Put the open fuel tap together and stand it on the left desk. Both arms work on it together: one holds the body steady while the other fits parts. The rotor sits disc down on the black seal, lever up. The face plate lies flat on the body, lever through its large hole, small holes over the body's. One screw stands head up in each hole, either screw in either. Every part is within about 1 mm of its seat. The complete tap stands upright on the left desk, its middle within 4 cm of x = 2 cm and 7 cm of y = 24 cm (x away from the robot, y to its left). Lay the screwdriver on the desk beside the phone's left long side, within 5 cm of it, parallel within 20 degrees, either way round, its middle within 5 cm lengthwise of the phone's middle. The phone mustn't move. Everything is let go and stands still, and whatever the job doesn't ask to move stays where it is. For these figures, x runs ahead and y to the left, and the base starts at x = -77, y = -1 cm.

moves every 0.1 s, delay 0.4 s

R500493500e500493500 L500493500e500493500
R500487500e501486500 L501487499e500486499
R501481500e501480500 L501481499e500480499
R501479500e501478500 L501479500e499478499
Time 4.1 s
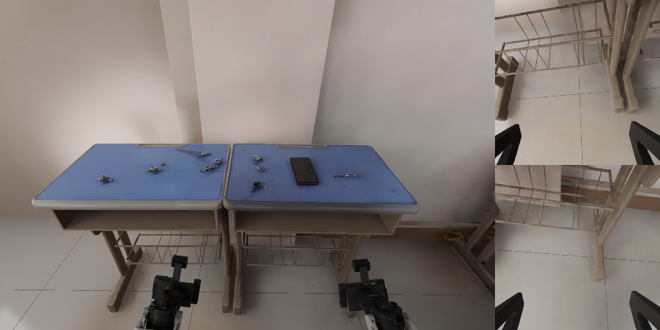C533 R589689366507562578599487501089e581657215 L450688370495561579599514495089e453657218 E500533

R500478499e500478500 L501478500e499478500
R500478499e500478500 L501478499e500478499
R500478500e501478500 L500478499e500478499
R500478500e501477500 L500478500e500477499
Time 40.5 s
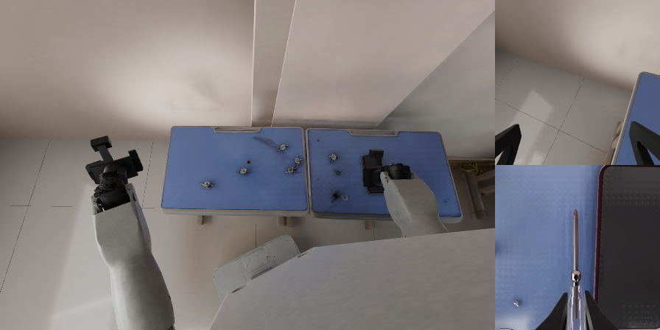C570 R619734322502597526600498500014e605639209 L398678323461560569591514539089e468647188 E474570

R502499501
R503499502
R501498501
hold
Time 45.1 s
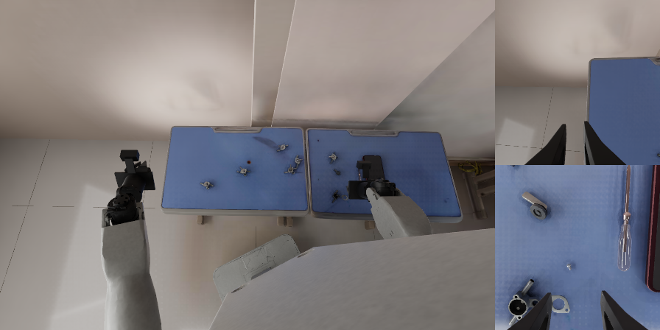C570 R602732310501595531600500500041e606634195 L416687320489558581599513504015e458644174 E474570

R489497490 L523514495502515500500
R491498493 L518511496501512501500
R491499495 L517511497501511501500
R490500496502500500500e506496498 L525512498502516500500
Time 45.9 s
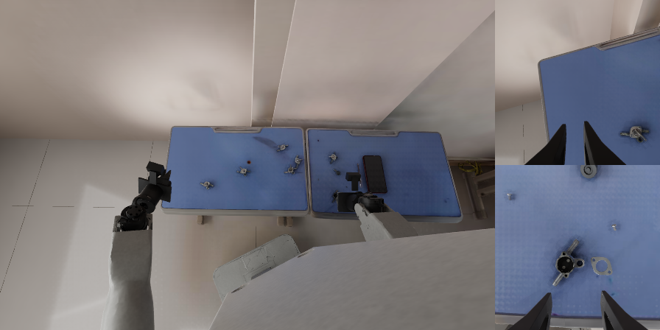C570 R591731301502594534600499499041e604630187 L437698317522554581594511467015e450642170 E474570

R500502503 L517510499501511500500
R499503504e508500507 L526512498502516499500
R499502504e510499507 L517509499502512500500
R501499503 L516509500502511500500
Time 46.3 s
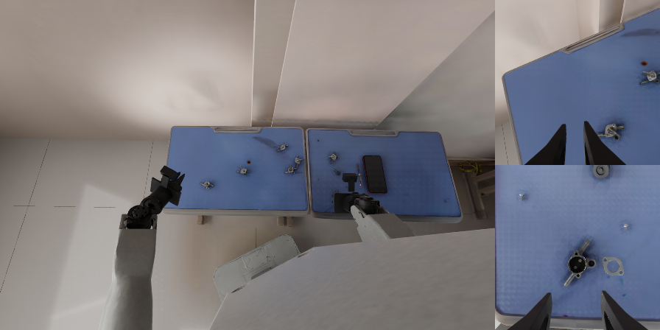C570 R589732300500594534600500499041e605630187 L446703316537554576587510451015e446641173 E474570

R501498502 L524511499502515499500
R500499501 L518510500501512500500
R499499501 L518508501501512500500
L525511500502516499500
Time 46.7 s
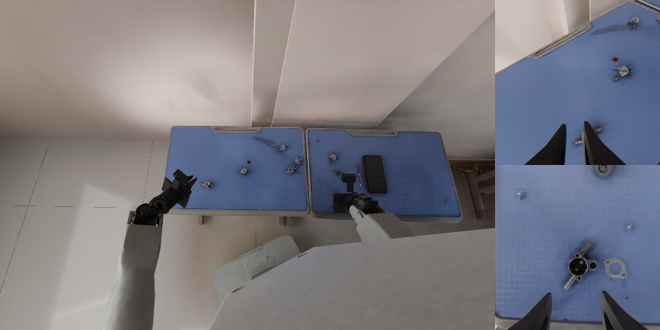C570 R589733301500594534600500500041e607630189 L455707315550551570577511437015e444641177 E474570

Re509498504 L519509502501512499500
Re511497504 L521508504502511498500
R501498501 L528510500502515498500
R501498501 L520510501501511499500
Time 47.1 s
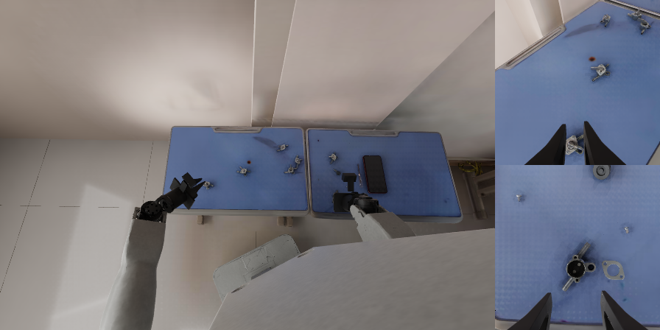C570 R589733301500594535600500500041e608630189 L462712313562551560565510424015e443641181 E474570

L522507503501512499500
L528511500501516498500
L519508502501511499500
Re510497504 L520506505502510499500
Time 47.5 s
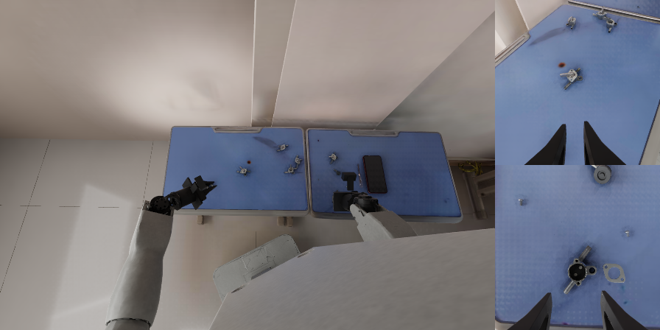C570 R589733302500594535600500500041e610630190 L474719311574549546548509413015e443642191 E474570

Re511497505 L523508501502513498500
R502499501 L521511499500513499500
R503499500 L513502506501506499500
L512500506501505499500
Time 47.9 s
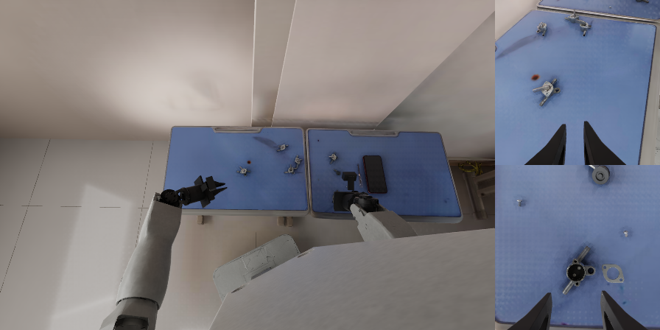C570 R589733302500594535600500499041e611630190 L482722312582546534533510406015e446642200 E474570

L512503501501506499500
L511505499500507499500
Re509497505 L510503500501506500500
Re510497505 L509501503501504500500
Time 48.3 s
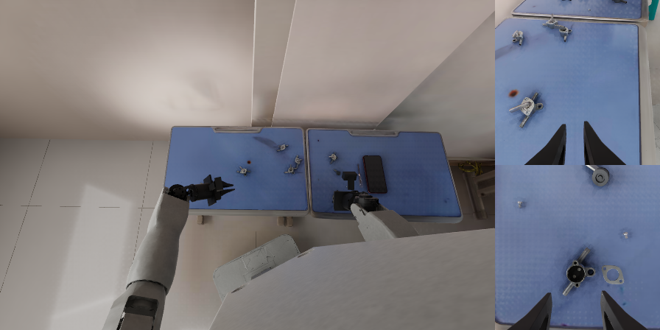C570 R589733302500594535600500499041e613629191 L489725311586546523521509403015e449642207 E474570

R502499501 L506499503
R502499501 L505500501501503499500
L506502499501504499500
L508502500500504499500
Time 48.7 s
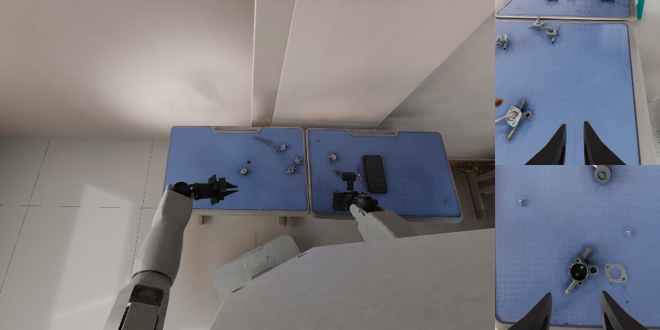C570 R588733302500594535600500499041e614629192 L492728310587546517515508401015e450642211 E474570

L508500502501503499500
Re507498504 L505498503
Re507498504 L502498502
hold
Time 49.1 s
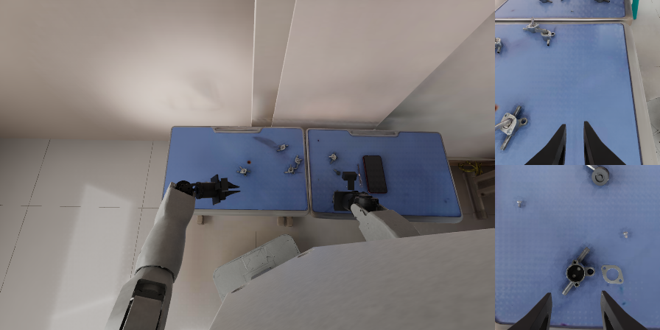C570 R589733302500594535600500500041e615629192 L494729310588545513510508401015e452641214 E474570

hold
hold
hold
hold
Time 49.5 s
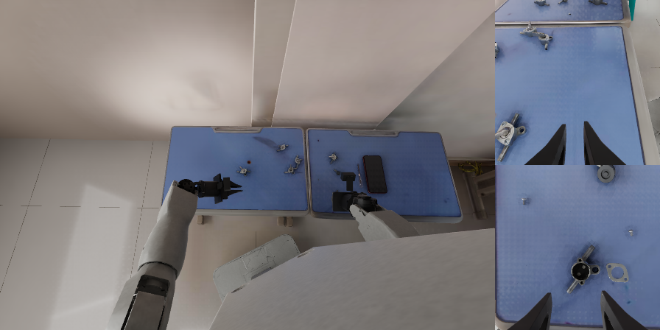C570 R589733302500594535600500500041e617628193 L495729310589544512509508401015e453641216 E474570

R500505503500498500500
R500510505500496500500
R501508504499496500500
R500506506500496500500
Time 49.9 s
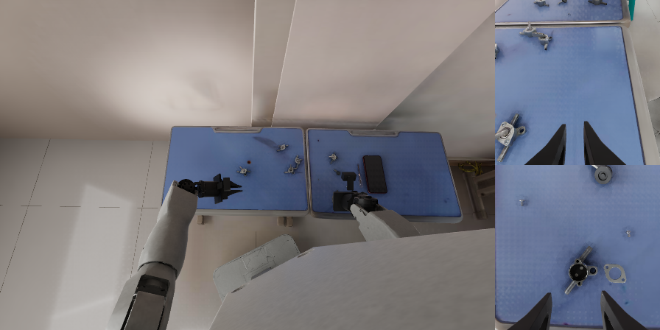C570 R589733302500594535600500500041e617628193 L495729310589544512509509401015e453641216 E474570

R499507505500496500500
R498507506501496500500
R500506505
R501506505e506500510
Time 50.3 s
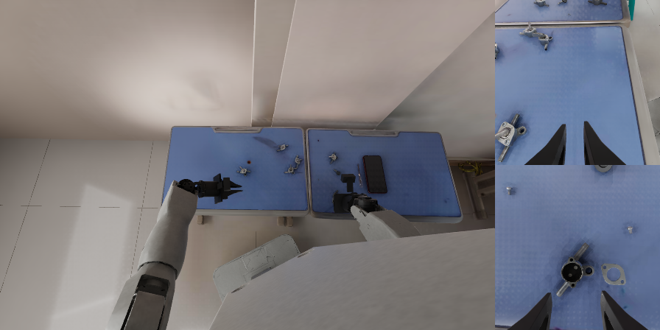C570 R590737302499594533600500504041e619629196 L495729310589544512509509401015e453641216 E474570

R499504504e505500509
R499503505
R500503505
R500502503500500501494
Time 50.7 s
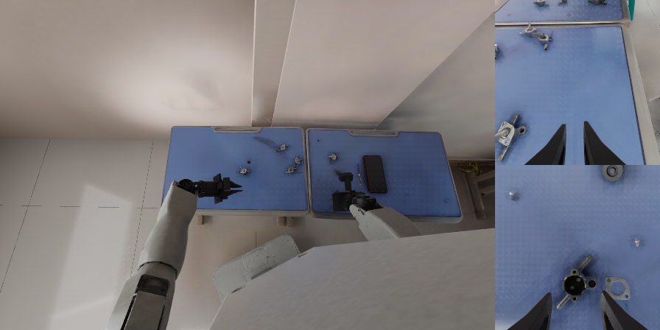C570 R590739303498594535600500507041e621629199 L495729310589544512509509401015e453641216 E474570

R499500502500500501494
R499499501500500500488
R499500501500500500488
R499500501500500500488
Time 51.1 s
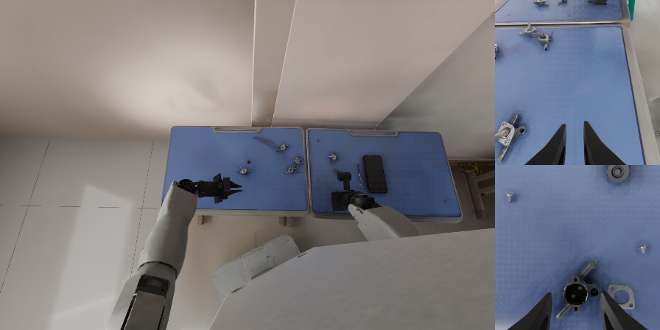C570 R590741305498594534600500508039e622629201 L495729310589544512509509401015e453641216 E474570

R499499501500500500488
R499499501500500500489
R499499500500500500489
R499499500500500500494
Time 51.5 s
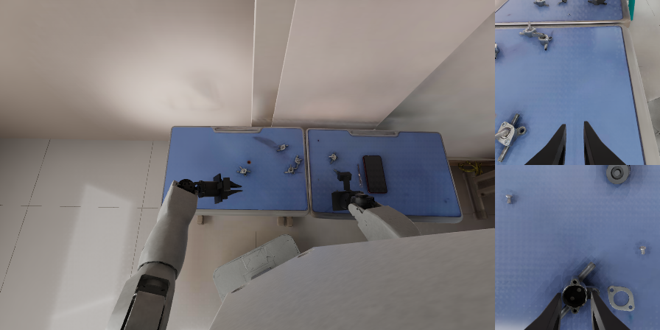C570 R590741305497594534600500508021e622630201 L495729310589544512509509401015e453641216 E474570

R500499500500500500494
R500499500500500500494
R500499500500500500504
hold
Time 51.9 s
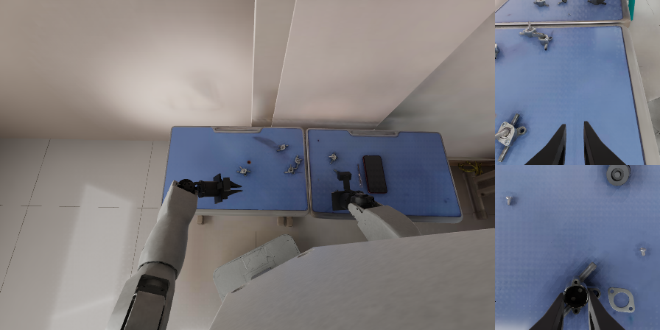C570 R590741305497594535600500508020e622630201 L495729310589544512509509401015e453641216 E474570

hold
R499489500500499500500
R498478500500498500500
R491481500500490501500
R489490500500483500500
R489496501500479499500
R489497503500479499500
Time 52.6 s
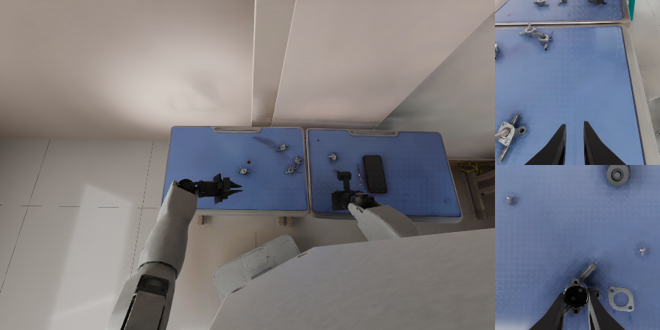C570 R588738305497594535600500509020e624629202 L495729310589544512509509401015e453641216 E474570

R489498504500479499500
R489498506501480499500
R488497507501480499500
R488498506501480499500e522490537
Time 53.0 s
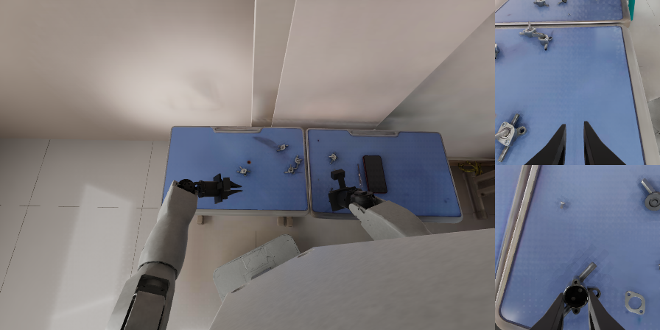C570 R582735304487594532594501534020e633625207 L495729310589544512509509401015e453641216 E474570

R487498506501480500500e520490538
R488497509502479499500
R488497509502479499500
R487496509501480500500
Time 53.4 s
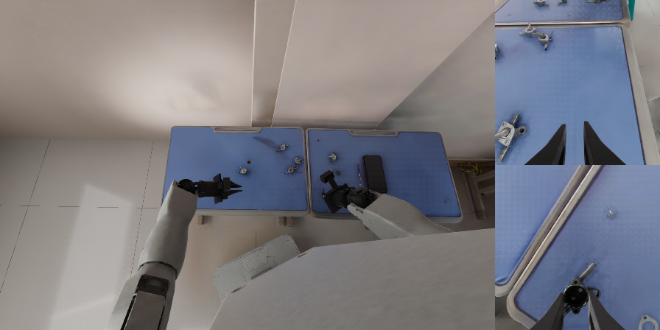C570 R575736303479594527581501559020e641622219 L495729310589544512509509401015e453641216 E474570

R486497508501480500500
R487498508501480500500
R486497509501480500500
R486496510502480500500
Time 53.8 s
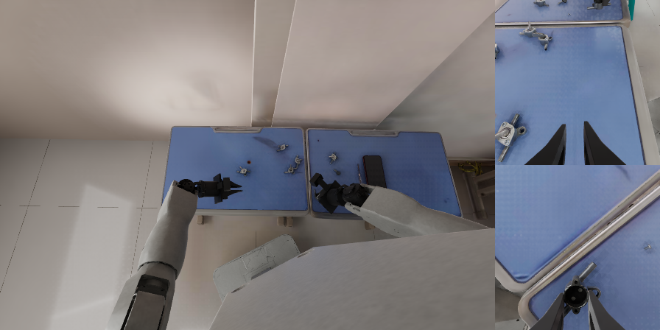C570 R569736304472594521563501578020e646619231 L495729310589544512509509401015e453641216 E474570

R485496510502480500500
R485497509501481500500
R484498509501481500500
R484497509502480500500
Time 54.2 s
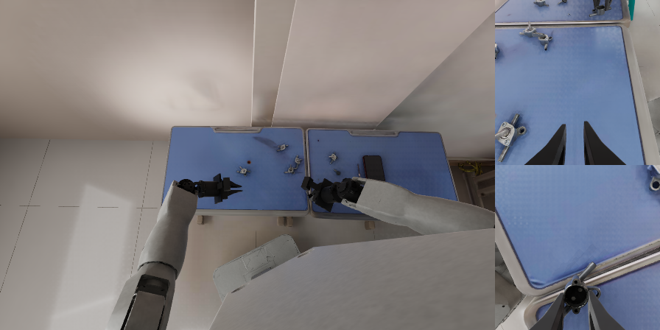C570 R562736304467594511534501594020e648618245 L495729310589544512509509401015e453641216 E474570

R483497509501480500500
R483497509501480500500
R483497510501481500500
R483496509501481501500
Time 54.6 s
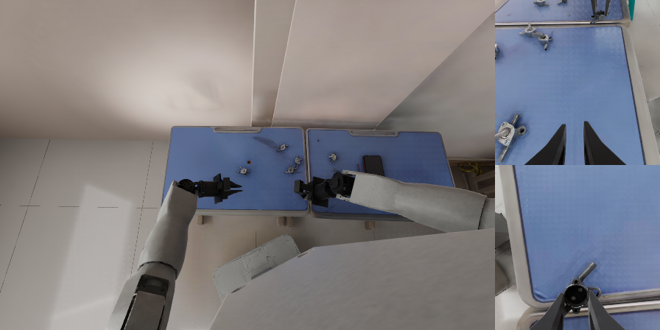C570 R556736304465594502506501600020e646618256 L495729310589544512509509401015e453641216 E474570

R483497508501480501500
R483498507501480500500
R481497507501481500500
R480497508501481501500
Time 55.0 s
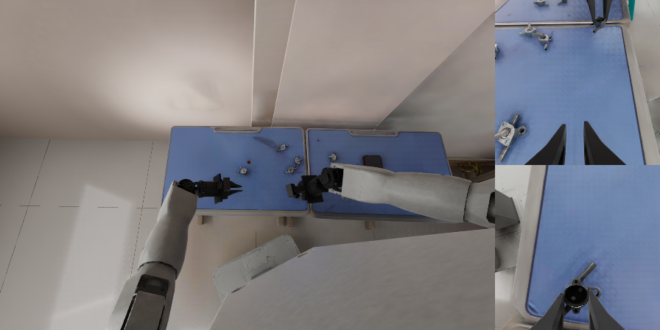C570 R549736305466594492477500597020e642618265 L495729310589544512509509401015e453641216 E474570

R479498505501481501500
R480499504500481501500
R486504504500487501500
R491508506501493500500
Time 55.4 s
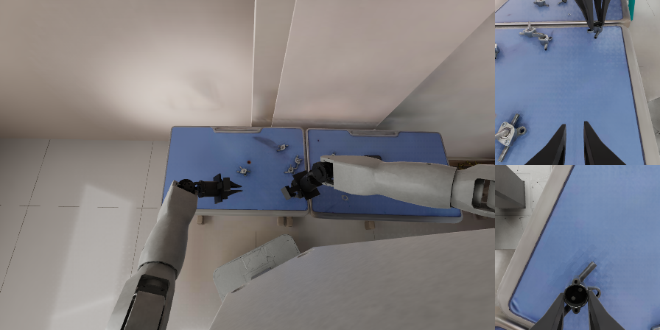C570 R545736306470594484454500589020e638619272 L495729310589544512509509401015e453641216 E474570

R496507502500496500500
R497507500
R498507497500497500500
R499505498
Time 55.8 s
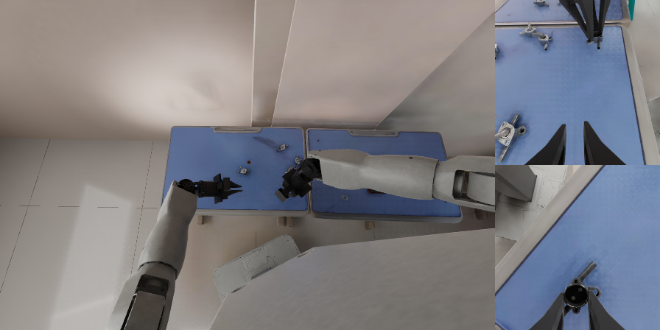C570 R538737308473594479435498576020e631622278 L495729310589544512509509401015e453641216 E474570

R499503498
R499503500
R499503501
R499503500
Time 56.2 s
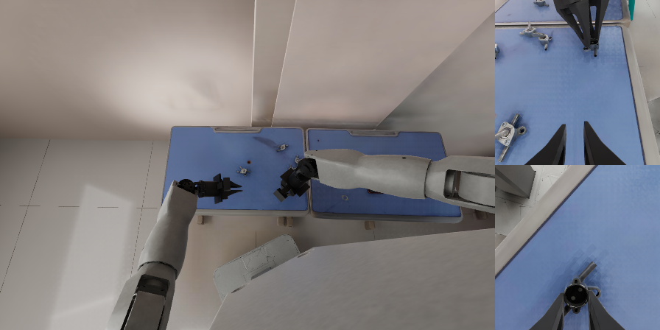C570 R538740307474594477432499574020e629623278 L495729310589544512509509401015e453641216 E474570

R498502500
R499502500
R499502500
R499502500
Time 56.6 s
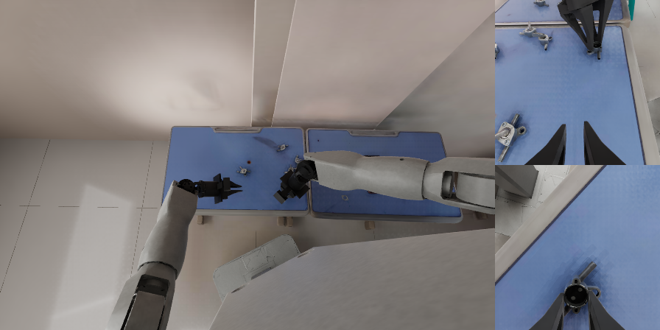C570 R539742307474594477432500574020e628624278 L495729310589544512509509401015e453641216 E474570

hold
hold
hold
hold
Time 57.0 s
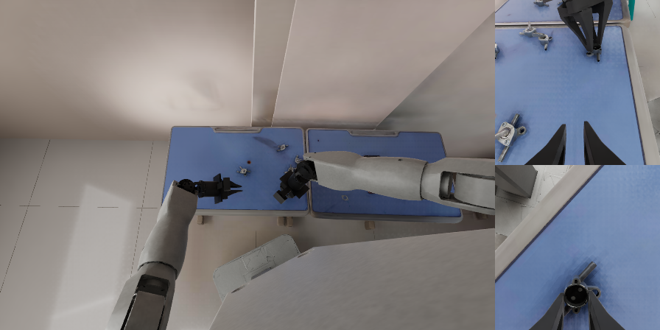C570 R538743307474594477432499574020e627624278 L495729310589544512509509401015e453641216 E474570

R500500500500500500517
R500500500500500500517
R500500500500500500513
hold
hold
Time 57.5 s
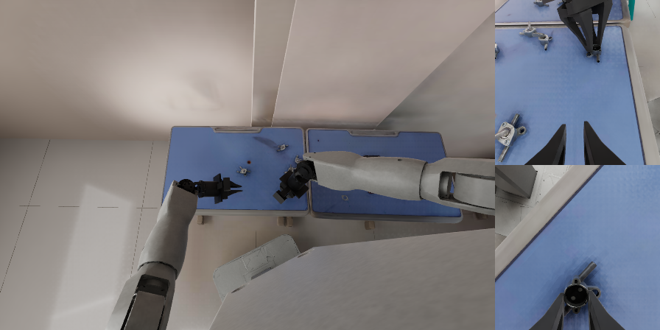C570 R538743307474594477432499574024e627624278 L495729310589544512509509401015e453641216 E474570

hold
hold
hold
hold
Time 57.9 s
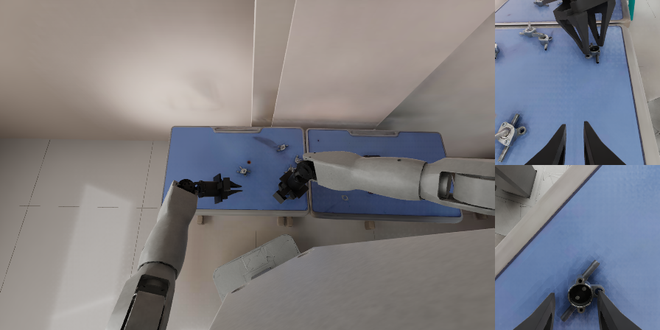C570 R538743307474594477432499574035e627624278 L495729310589544512509509401015e453641216 E474570

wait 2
R502489500500502499500
R503479501500504499500
R508480502501511498500
R517488505502517496500
R521498500502519495495
R521503495501518495495
R518503495500518496500
R516502497500519496500
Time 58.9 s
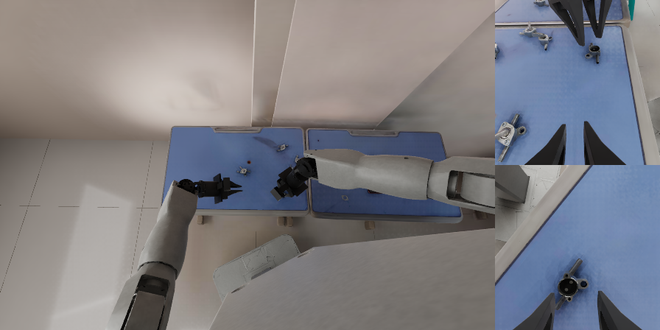C570 R537735311471594484443497582036e631622276 L495729310589544512509509401015e453641216 E474570

R516500500501519495500
R515500498500519495500
R514499498500519496500
R515500497499519496500
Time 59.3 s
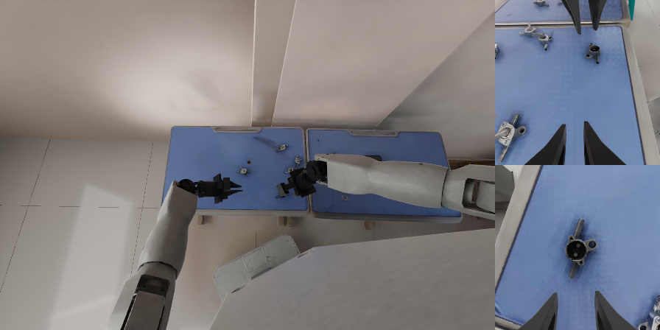C570 R546738311475597493468499595031e636621271 L495729310589544512509509401015e453641216 E474570

R514500495498518496500
R514499496499518496500
R513498497499519496500
R513499496498519496500
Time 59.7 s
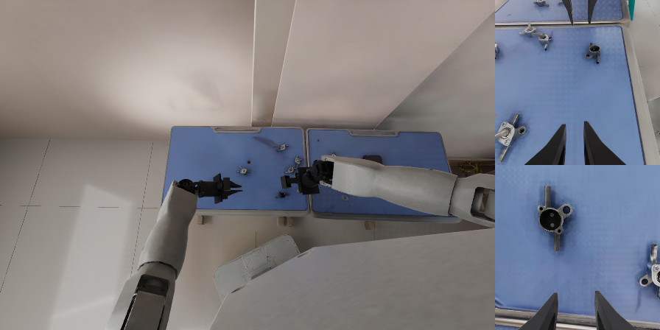C570 R553737314481598501495498600031e638622264 L495729310589544512509509401015e453641216 E474570

R512500495497519496500
R512500495497519496500
R511499496497519496500
R511499496497519497500
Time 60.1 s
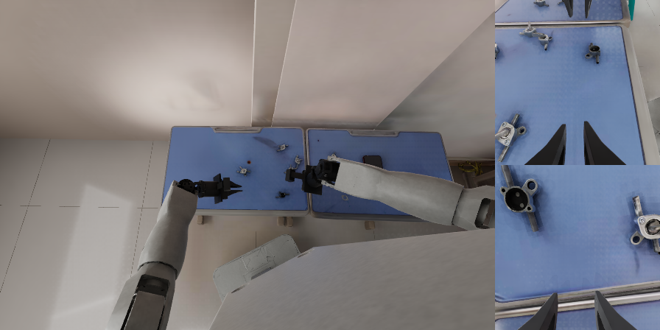C570 R558736315486599505519498598031e639624258 L495729310589544512509509401015e453641216 E474570

R511500496496519497500
R512499496496519497500e519477541
R519497502495520495500e520474546
R529491520498525493500e516477538
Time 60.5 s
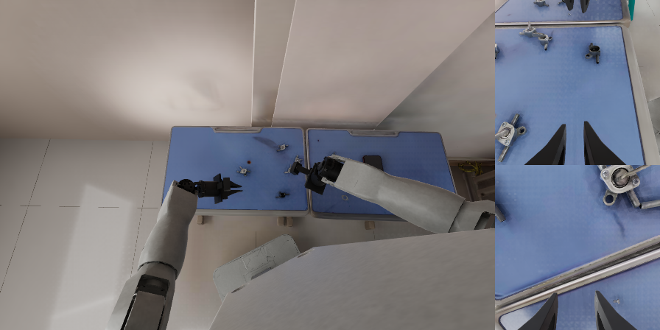C570 R564735317494600506548498588031e637626251 L495729310589544512509509401015e453641216 E474570

R529491520497527493500e511483527
R526494511495527494500e507490514
R523496505494526495500e503496503
R521498502494524496500
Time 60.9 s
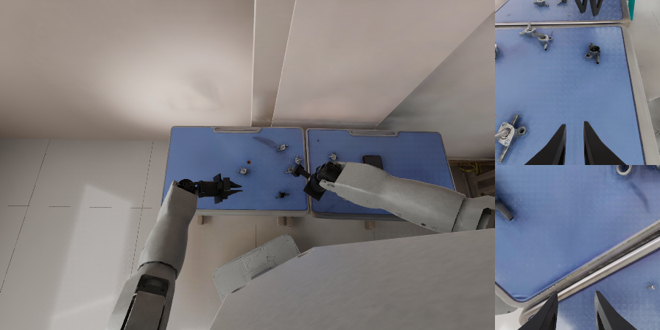C570 R565736313496600502565501576031e639624255 L495729310589544512509509401015e453641216 E474570

R516499500495520498500
R513500498495519498500e500500496
R512501495494519499500e503497502
R513499501495518499500
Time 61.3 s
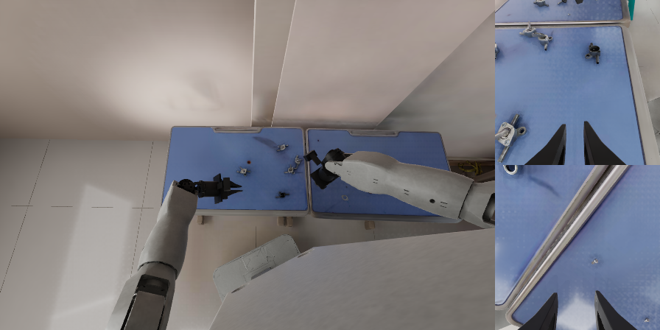C570 R574733319503600497587499550031e641621260 L495729310589544512509509401015e453641216 E474570

R516496508496518499500
R515497505496519500500e505493505
R513499500496519500500e509489510
R516499500495518499500
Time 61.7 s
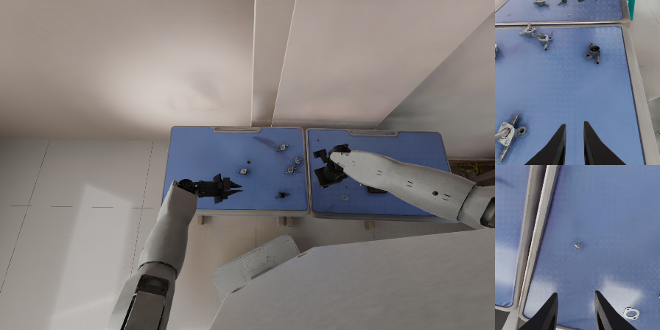C570 R579734317503599487597501525031e640622258 L495729310589544512509509401015e453641216 E474570

R519497507496519499500
R517497507496519500500e509489509
R514499502495518501500e511486512
R518497503496517500500
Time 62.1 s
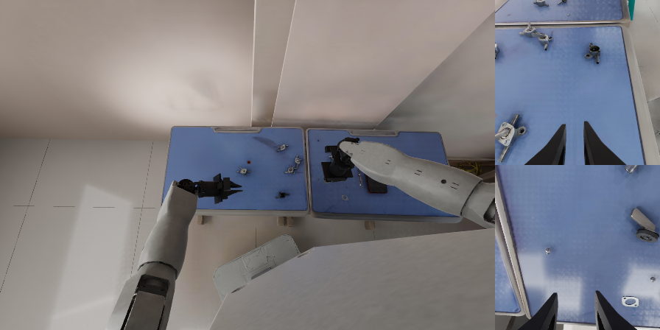C570 R584733319499598481600501498031e642621259 L495729310589544512509509401015e453641216 E474570

R514495509499511500500
R510500505498508500500
R506504501497508501500e501496506
R505504502498507501500e502495506
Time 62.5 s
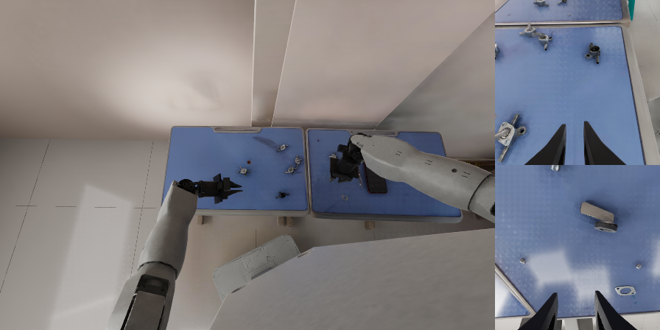C570 R590733321492597476596501471031e644618261 L495729310589544512509509401015e453641216 E474570

R504502503499504501500
R504501508500504501500
R501501508501503501500
R500502505
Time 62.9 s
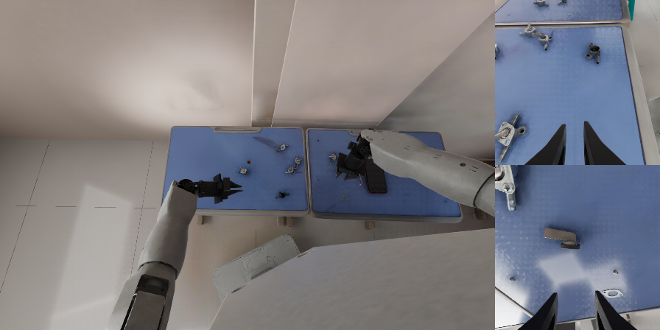C570 R594735321490596474592499461031e645617262 L495729310589544512509509401015e453641216 E474570

R499503504
R500503505
R499502503
R498500500
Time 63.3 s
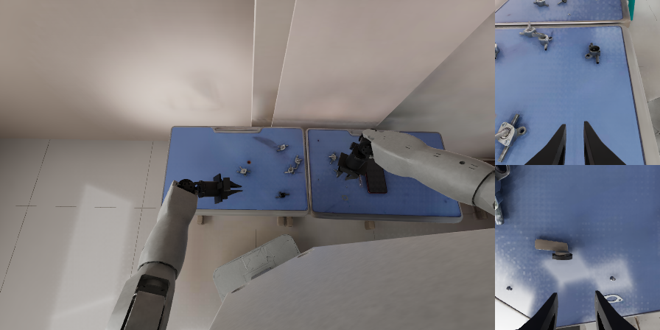C570 R595735323489596475591499458031e645617263 L495729310589544512509509401015e453641216 E474570

R498499499
R498499500
hold
hold
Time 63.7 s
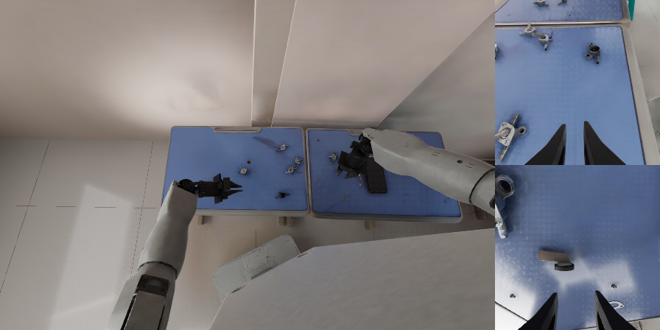C570 R596736325489596476590499457031e644618263 L495729310589544512509509401015e453641216 E474570

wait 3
R496502502500505500500 L511501500500501500500
R493505504500509500500 L522503500
R493505502499507500500 L534504500500502500500
R497503501 L541504500
R500502503 L541505500499502500500
R502503502 L540507498
R502503502 L537507498498501500500
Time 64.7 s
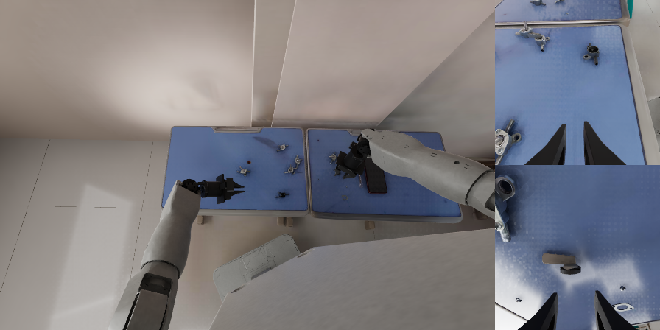C570 R594737325487596476588500452031e642619263 L499730310589545511507509401015e455641217 E474570

R501502502 L531505499
Re496504496 L526505498
Re497503495 L521506498499500500500
L517506497
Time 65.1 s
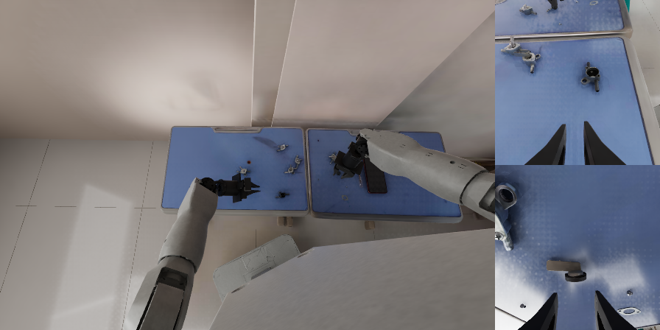C570 R594739326487596476586499450031e640621263 L516732311589545508504510401015e462642220 E474570

R502499499 L514505497
R502499499 L511503499
L510503499
L508505497499501501500
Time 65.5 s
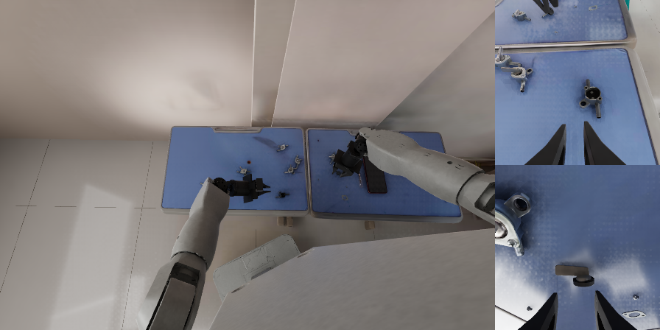C570 R592739328485596477586501450031e639622263 L524735310589545507503509400015e467642222 E474570

L507505497
L505503499
L503501501
L503502501
